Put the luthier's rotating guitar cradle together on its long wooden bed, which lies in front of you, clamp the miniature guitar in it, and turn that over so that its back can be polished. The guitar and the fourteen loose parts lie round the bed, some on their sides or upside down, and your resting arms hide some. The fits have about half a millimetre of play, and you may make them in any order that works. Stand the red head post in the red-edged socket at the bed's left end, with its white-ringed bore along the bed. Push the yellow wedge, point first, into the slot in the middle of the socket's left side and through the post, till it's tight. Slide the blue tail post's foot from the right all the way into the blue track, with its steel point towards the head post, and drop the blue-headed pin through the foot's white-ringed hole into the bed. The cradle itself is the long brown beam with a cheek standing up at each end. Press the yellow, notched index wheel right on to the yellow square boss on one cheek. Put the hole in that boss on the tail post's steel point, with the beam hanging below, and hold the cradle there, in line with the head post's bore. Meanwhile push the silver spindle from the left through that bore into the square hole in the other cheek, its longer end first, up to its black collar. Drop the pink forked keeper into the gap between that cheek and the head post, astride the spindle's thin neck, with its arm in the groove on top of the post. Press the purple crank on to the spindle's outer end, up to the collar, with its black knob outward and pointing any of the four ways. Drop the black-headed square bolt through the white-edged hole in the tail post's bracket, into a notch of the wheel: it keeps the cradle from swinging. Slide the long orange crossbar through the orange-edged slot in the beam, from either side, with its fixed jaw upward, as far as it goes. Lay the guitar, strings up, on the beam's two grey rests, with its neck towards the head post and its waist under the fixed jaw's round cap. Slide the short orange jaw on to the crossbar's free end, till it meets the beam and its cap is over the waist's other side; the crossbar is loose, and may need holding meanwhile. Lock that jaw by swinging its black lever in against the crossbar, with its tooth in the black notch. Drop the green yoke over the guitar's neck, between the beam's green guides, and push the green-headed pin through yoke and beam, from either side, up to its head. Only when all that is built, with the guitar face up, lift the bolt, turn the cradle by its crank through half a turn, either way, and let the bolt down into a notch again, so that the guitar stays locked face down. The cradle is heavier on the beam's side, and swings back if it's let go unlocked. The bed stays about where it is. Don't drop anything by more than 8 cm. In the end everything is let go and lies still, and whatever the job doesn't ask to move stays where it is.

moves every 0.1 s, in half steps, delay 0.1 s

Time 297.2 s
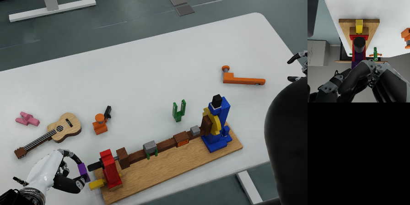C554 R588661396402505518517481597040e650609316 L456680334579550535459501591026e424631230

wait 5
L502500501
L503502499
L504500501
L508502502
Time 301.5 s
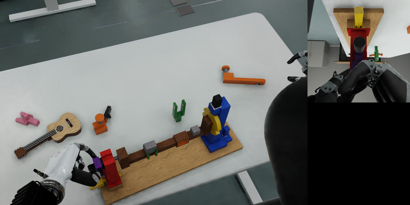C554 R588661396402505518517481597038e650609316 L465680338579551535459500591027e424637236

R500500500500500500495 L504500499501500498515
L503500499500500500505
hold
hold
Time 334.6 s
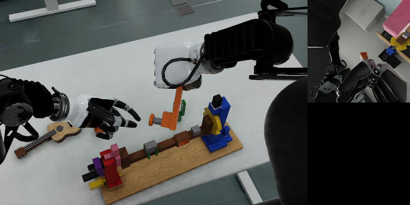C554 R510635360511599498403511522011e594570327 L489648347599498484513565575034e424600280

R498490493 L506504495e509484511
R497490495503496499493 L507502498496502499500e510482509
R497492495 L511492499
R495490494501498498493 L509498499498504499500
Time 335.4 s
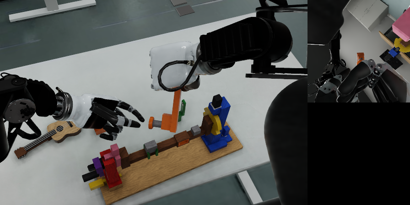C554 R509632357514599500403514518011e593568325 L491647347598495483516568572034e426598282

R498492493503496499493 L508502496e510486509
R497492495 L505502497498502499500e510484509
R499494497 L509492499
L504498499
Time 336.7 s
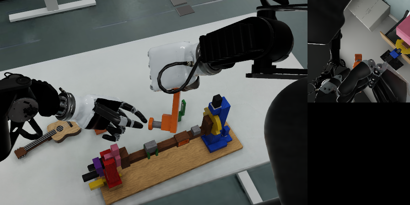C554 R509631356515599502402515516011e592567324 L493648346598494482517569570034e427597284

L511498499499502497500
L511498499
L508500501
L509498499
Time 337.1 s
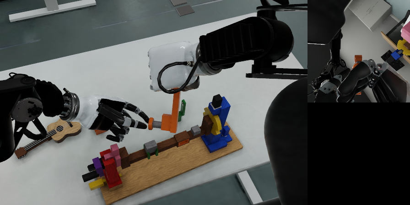C554 R509631356515599502402515516011e592567324 L495648346598493481518569570034e427597284

L511498497
L511498499
L511496499503502499500
L511496499e506490506
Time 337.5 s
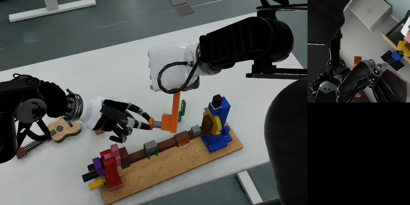C554 R509631356515599502402515516011e592567324 L496648345598493481518569570034e428596285

L509498499e506488506
L511494499
L511496499
L511498499500502500500
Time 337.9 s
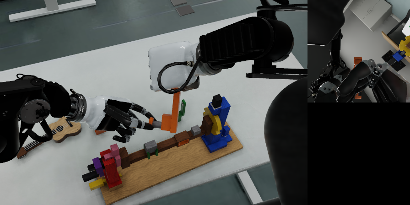C554 R509631356515599502402515516011e592567324 L498648345598493481519569570034e428595285

L511498499
L511498499
L511498497
L507498498
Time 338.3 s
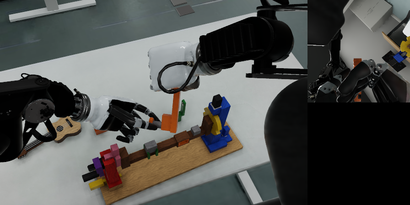C554 R509631356515599502402515516011e592567324 L500648345598493480519569570034e429595286

hold
hold
hold
L500498500501502498463
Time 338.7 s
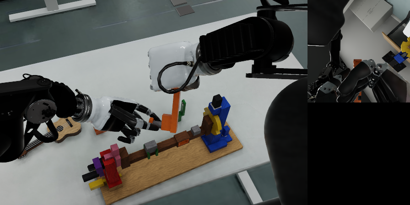C554 R509631356515599502402515516011e592567324 L501648345598493480519569570034e429595286

L500498500501502498463
L499500502500500500491
L499500502500500500491
L499500502500500500491
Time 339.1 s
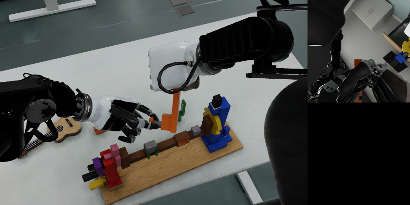C554 R509631356515599502402514516011e592567324 L501647345597492479521569570013e429595286

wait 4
R500502500498500499529
R500502500498500499529
R500502500500500500518
R499500502500500500505
hold
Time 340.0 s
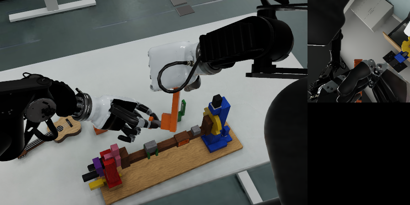C554 R509631356515599501402515516030e592567324 L501647345598492479520569570013e429595286

hold
hold
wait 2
R499488497499502502500
R499476496498504506500
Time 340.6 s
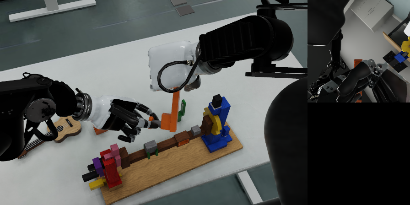C554 R509630356515599501402515516030e593567324 L501647345597492479520569570013e429595286

R499468496497504510500
R501468498497504510500
R506470502496506511500
R513472504495508515500
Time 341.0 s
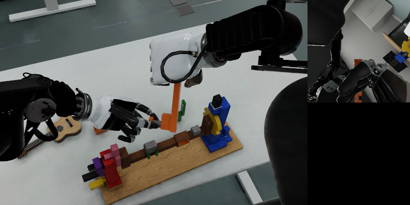C554 R509625356509600498402509518030e595567323 L501647345597492479520569570013e429595286

R517472505493508517500
R513474504493508515500
R517478507493510517500
R522484509492510518500
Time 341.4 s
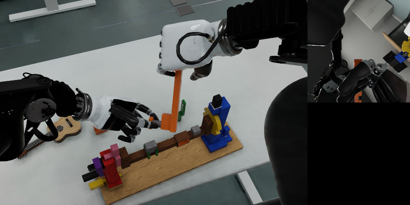C554 R511620357498600493403500524030e602567324 L501647345597492479520569570013e429595286

R525484512492510518500
R518488508494508513500
R518492510494508513500
R522496511493508515500
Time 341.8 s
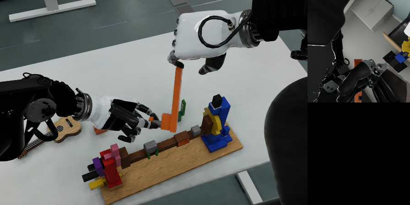C554 R516618359487598489405491531030e610569324 L501647345597492479520569570013e429595286

R529498515491510516500
R525498514491510514500
R524502516494510513500 L494504505503502503491
R525504514494510513500 L491510510509506505491
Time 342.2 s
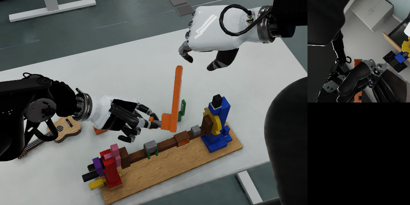C554 R520617362476596485409483537030e617572324 L500648345597493479520569570013e429595287

R527506515491510514500 L491510516511508506491
R526504517491510514500 L491510514509508505491
R521504513493506508500 L494506511508506502491
R519506512495506509500 L499506508508506502491
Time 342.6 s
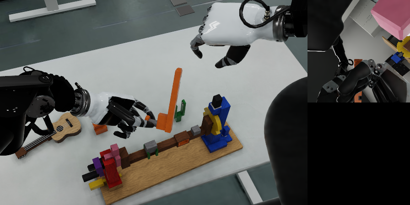C554 R525618365466592481413477544030e624576324 L498650347596499473522564574013e430597289

R521508513494508511500 L504506508511508506491
R527512515492510512500 L506506508513508506491
R525510514492510512500 L506504508513508506491
R521508513494510511500 L504504508509506505491
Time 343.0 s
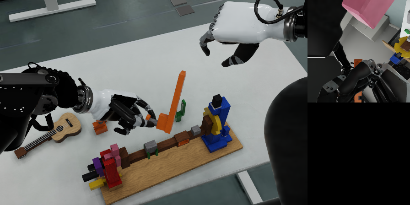C554 R529620368459589480417473549030e628579323 L499651348594505468523559577013e431597290

R521508513494508511500 L506504508509508505491
R524512512494508511500 L506504508511508506491
R525514514493510510500 L508504507511508506491
R525514514493510510500 L508504507511508506491
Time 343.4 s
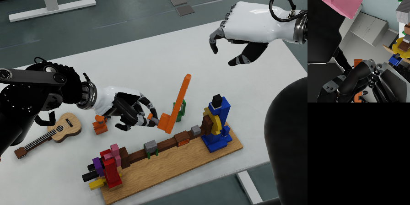C554 R533622370451585480423469555030e633583322 L500653350592512463525555580013e432598291

R523512514494508511500 L510502507511508506491
R523514514494508511500 L508504509511508506491
R521516513494510511500 L507504511511510506491
R523518514493510510500 L506504513511510506491
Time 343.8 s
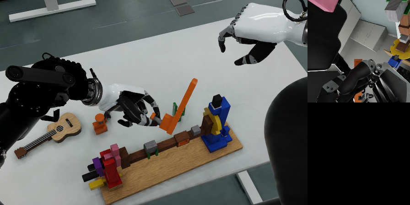C554 R538624373443580480429465561030e637586321 L501654351589520459527550582013e433598293

R524518512493510510500 L507504511511508506491
R521516513494510511500 L506504508511508506491
R519518512494508511500 L505502512511508506491
R519520512493508510500 L504502514511508506491
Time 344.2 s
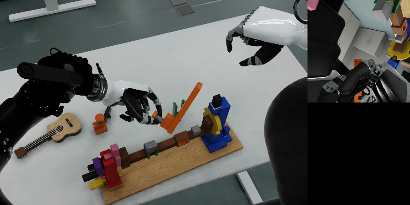C554 R542628377435574481437462568030e640590320 L502655353584528454531544584013e435599295

R519522512493508510500 L504504514511510506491
R517522512494510511500 L504504514511510504491
R517522512493510510500 L504504514511508504491e517490514
R518522510493508510500 L503504516511508506491e519488514
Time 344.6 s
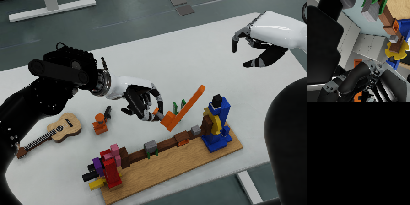C554 R545631379429568482443461572030e642592319 L502657356581534452535539585013e436599297

R517522512494508513500 L504496520513510506491
R519524514494510513500 L504500520511510506491
R517526514493510510500 L503504518511508506491
R515522511493508510500 L503504516511508506491
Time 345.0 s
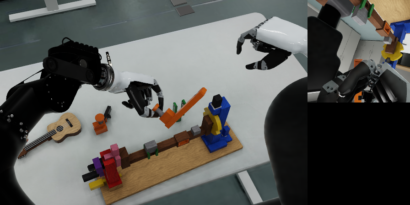C554 R549635382423561484451459577030e644594319 L502658359575542450538534586013e439598299

R517520512494508511500 L503502516511508506491
R521522513494510511500 L505500518513510506491
R521522513492510512500 L506498521515510507491e519488512
R520522515492510512500 L506498521515508507491e520488510
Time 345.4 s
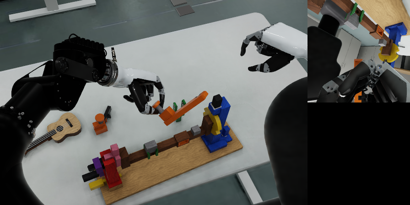C554 R552639384417554486459459582030e644596319 L502659362570550449543529586013e442598301

R515518511495508509500 L505496516511508506491
R516516509495508509500 L505500516511508506491
R519516512494510513500 L505504518513508506491
R523520514494512513500 L505502518513508506491
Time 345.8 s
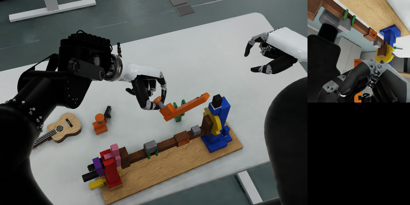C554 R555643387412546489468459585030e645598319 L503659366564558450546523586013e444597303

R523520514494512513500 L505502518514508509491
R516514509495506509500 L504500514509506505491
R517514507494506506500 L505502510510508503491
R520514509495508509500e508518496 L502506513511508506491
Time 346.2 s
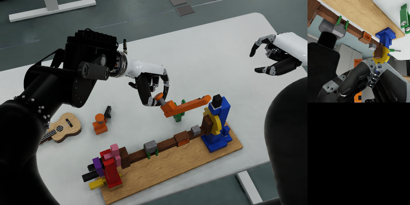C554 R559646389408539493477460589030e645600319 L503660369559564451550518585013e447597305

R524516510494510511500e510520495 L506506513511508506491
R528524511493512510500 L506506514513508506491
R524518510493510508500 L504506514511508506491
R523514507495508509500 L505506512511508506491
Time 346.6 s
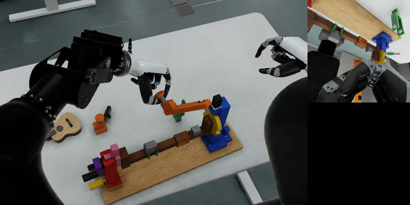C554 R563649391405532498486463592030e646603319 L504662372553571454554514583013e448597306

R525514508495508509500 L505508510511508506491
R527516508495508509500 L504508508511508506491
R527516508495508509500 L506508508511508506491
R527516508495510509500 L506510508511508506491
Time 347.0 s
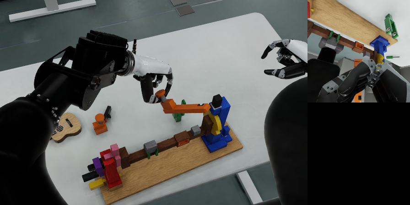C554 R568652393403525502493465593030e647604319 L504664374547577457558509581013e449598306

R521510507496508507500 L505508506508506502491
R520510504496506507500 L503508505506506502491
R523510505495506509500 L500510506509506505491
R527514507495508509500e509516490 L499510508511506506491
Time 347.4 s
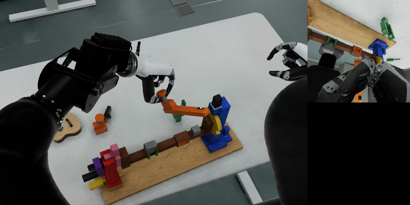C554 R573654394402518507501469595030e647606318 L504666376543581461562505578013e450598307

R527514507496508507500e509516490 L500510506509508505491
R532524504492508506500 L500510506509508505491
R528518505493508508500 L500510506509506505491
R526512504493508508500 L498510506509506505491
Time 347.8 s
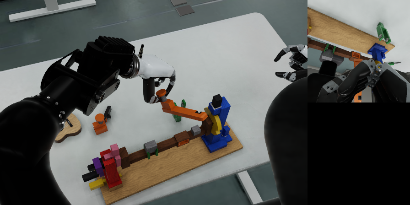C554 R579657395402513512508472596030e648608317 L504668377537586464566502575013e450599307

R527512502494508506500 L498510506509506505491
R529510503496506507500 L498510506509506505491
R529510501494506506500 L499512504509506505491
R529510501494508506500 L499512504509506505491e496512501
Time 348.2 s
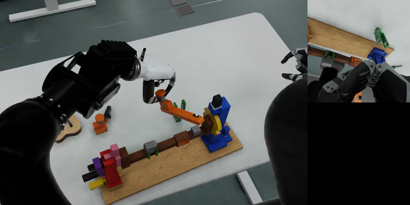C554 R583659396402509516513476596030e649609317 L504669379533589468569500573013e450599307

R529508503493508508500 L496512505509506505491e496514501
R520506502496504505500 L494508505503504503491
R510502501e507510490 L493512510507506504491
Re507510490 L494516519514510509491
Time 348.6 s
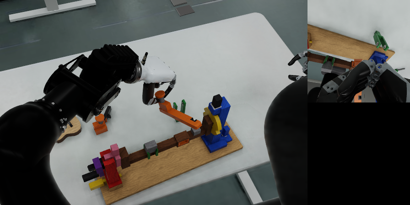C554 R588660396402505519517480596030e650609316 L503672380529592472572499569013e450601308

R508510496 L494520519516512509491
R503504499 L498514514513510506491
L497514516509508505491
L495512522510510507491
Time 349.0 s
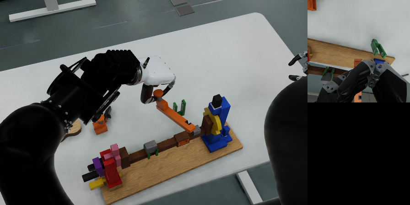C554 R588661396402506519518480596030e650610315 L502675384521596480578496563013e452603309

L497514522510510507491
L498512518508508507491
L499512516506506506491
L501508511505506504491
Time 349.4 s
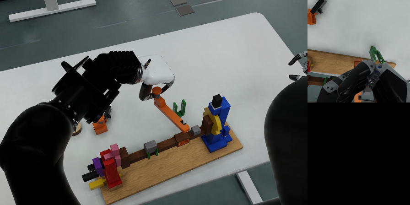C554 R588661396402505519518480596030e650610315 L501677387515598485581496558013e454605310

L501506511505506504491
L498506512505506504491
Re505508491 L498506512505506504491
Re505508491 L498508512505504504491
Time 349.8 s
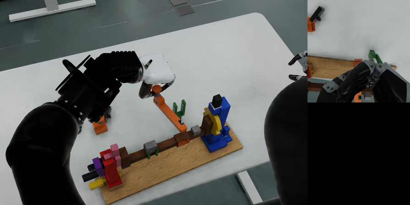C554 R588660396402505519518480596030e650610314 L501678390512599488584496554013e456607311

R508512496 L500506513505504504491
L501506511505504504491
R499496502 L499506508503504503491
L499506508503504503491
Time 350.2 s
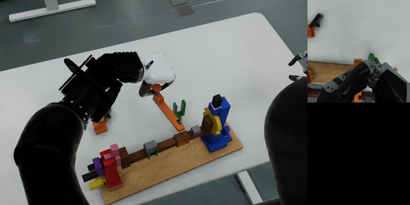C554 R588661396402505519518480596030e651611314 L501680392509599491586497551013e458608312

L499504508503504503491
L499504508503504503491
L499504508
L503504503505506504491
